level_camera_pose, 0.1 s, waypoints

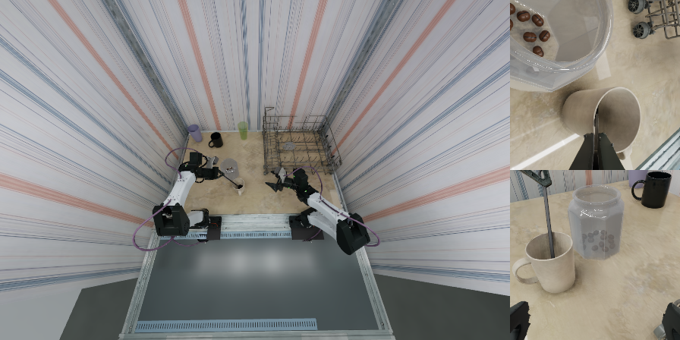R 82 777 388, -87 28 41, 43 1 90, 80. L -201 788 417, 64 71 30, 77 -60 -21, 3. Camera 954, -1 87 49, 100 1 0
R521694347413528541543501590080 L450697354564571530577440479003

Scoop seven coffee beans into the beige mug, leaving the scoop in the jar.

R520694347413528542544501590080 L449690354556577531583447483000
